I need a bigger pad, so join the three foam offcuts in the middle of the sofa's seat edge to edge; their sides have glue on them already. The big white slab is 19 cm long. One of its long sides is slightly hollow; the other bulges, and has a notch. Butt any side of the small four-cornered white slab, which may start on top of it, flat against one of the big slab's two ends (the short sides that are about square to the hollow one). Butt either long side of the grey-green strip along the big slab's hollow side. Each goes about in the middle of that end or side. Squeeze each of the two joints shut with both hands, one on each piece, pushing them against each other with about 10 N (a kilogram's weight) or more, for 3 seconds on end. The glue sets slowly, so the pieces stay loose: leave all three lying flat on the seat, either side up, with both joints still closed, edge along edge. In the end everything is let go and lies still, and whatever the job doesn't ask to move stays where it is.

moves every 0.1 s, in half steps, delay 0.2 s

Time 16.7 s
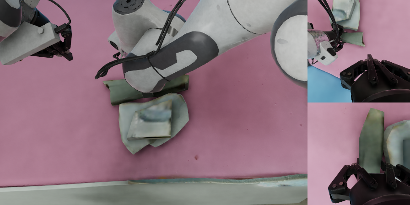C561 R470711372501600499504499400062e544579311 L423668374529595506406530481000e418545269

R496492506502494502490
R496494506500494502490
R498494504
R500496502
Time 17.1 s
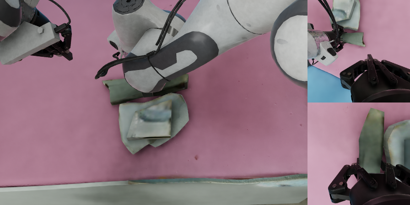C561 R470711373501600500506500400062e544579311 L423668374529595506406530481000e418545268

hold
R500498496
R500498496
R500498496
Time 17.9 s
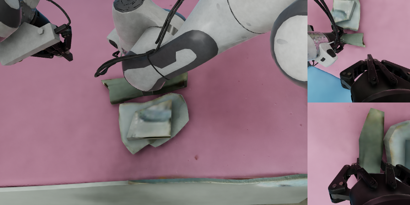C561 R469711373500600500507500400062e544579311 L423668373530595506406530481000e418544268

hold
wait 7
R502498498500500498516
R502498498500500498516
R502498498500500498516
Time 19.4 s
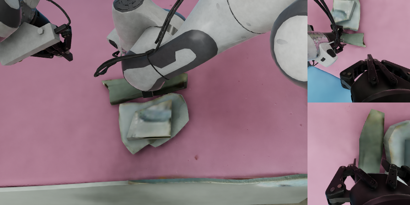C561 R469711373500600500507500400078e544578311 L423668373530595506406530481000e418544268

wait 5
R502486500
R500474500
R500440500
R500410498
R503388480500510502494
R509380465500522504494
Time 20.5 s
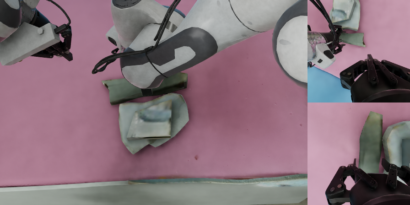C561 R469705373500600499507499400078e545575308 L423668373529595506406530481000e418544268

R518414417497552510480 L514508507
R525450377495580514485 L527514512
R529482348491600515472 L566536529
R532498336489608517482 L603556546
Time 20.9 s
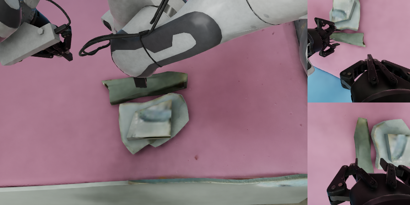C561 R468691368496600498493498400064e547566301 L423668374529595506406530481000e419545269

R534500336487612517470 L632576558
R536494342487614515477 L646588567
R535490346485614513472 L647592575
R535486350483614511481 L645592581
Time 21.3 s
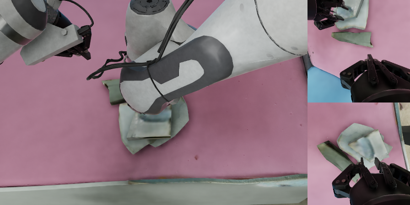C561 R470692343485599492445485418034e549555286 L436673377530595507407531483000e423546274

R531504370483602509474 L629600574
R530524392486592505481 L613606566
R520548441492562501490 L577608546
R507566480498536500500 L548608528
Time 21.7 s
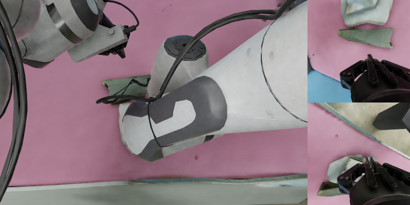C561 R474693319473596490412472461005e548548271 L457685385529595507406530483000e432551288

R487574507498520502500 L525602516
R473584516498510506500 L515596509
R465574515496506506500 L513576509
R461562513495504508500 L513558509
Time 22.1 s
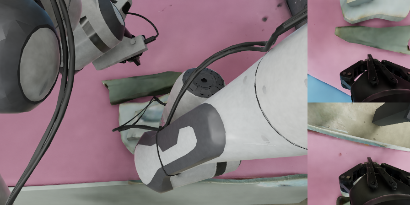C561 R480702314474597496406474480000e546550273 L463702387528596506406529481000e439558299

R457538515498504506500 L513536513
R455518515500502506500 L515520513
R457506515 L515512513
R461500513 L515508513
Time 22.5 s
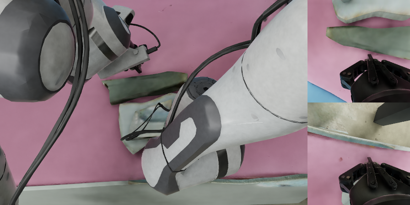C561 R480710314474596494406473481000e545554283 L463708386528596506406528481000e440561304

R463500513 L513508511
R465500512 L513510511
R471502510 L511510509
R480504505 L508510507
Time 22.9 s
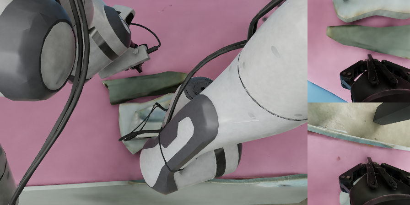C561 R478710315473596495406472481000e544555285 L464708387529596506406529481000e440562304

R490504503 L504506504
R498504502
hold
L500496498
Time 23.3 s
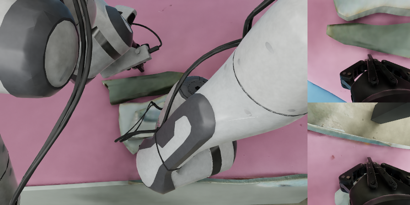C561 R475710316471596494406471481000e544556286 L465709388529595506406530481000e441563306

L500496496
R502496498 L500496496
R502496498 L500496496
R502496498 L500496496
R502496498 L500496496
R502496498 L500496496
R502496498 L500496496
R502496498 L500496496
R502496498 L500496496
R502496498 L500496496
L500496496
R502498498 L500496496
R502500496 L500498496
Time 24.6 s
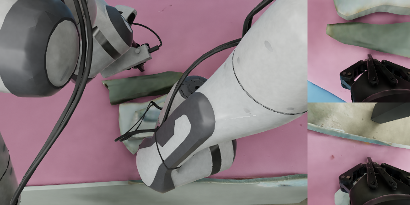C561 R475710316471596495406471482000e544556287 L465709388529595506406530481000e441563306

R502500496
R502500496 L498500496
hold
hold
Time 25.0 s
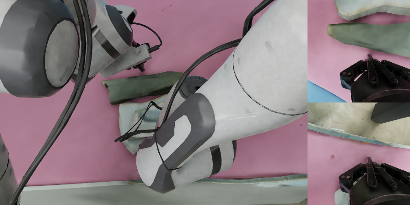C561 R475710316471596495406471481000e544556286 L465709388530595506406530481000e441563306

hold
hold
hold
hold
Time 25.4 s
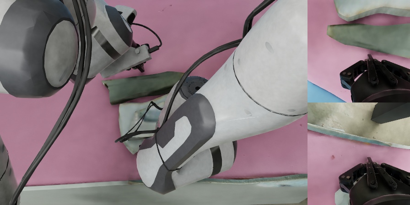C561 R475710316471596495406471481000e544556286 L465709388529595506406530481000e440563305

R500500502 L501500492
R500500506 L503500482
R499500510 L506500470
R497502516 L509498463
R497502520 L509498459
R496502522 L507498460502500504500
R496502524 L507498464
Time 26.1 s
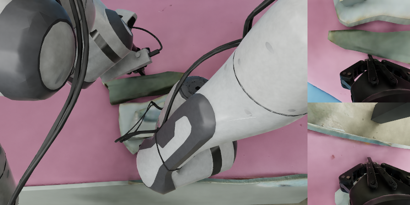C561 R475710316471596495406471481000e544556286 L466709383530595504407531481000e440562304

R494504522 L506498468504500504500
R492504527 L506500472
R492504531500500502500 L508502475502500504500
R487502545 L508504467500502502500
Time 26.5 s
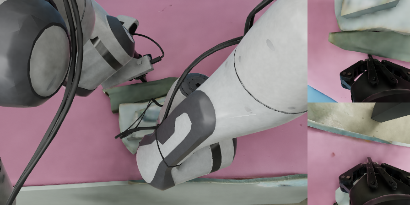C561 R475710318471596495406471482000e544556286 L467709378530595503407530481000e440560301

R486502555502502504500 L513506459498502502500
R483500571506502504500 L516510447496504502500
R480496587510504507500 L521514431494504502500
R480496587510506507500 L521516433492504501500
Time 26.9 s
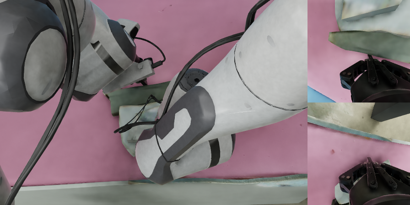C561 R475709320471596495406471482000e544556286 L467709375530595503407530481000e440559300

R480496585510506507500 L519516433492504499500
R480496585510506507500 L519516435490504499500
R480496585510506507500 L519518435490504499500
R480496585509506509500 L519518435490506499500
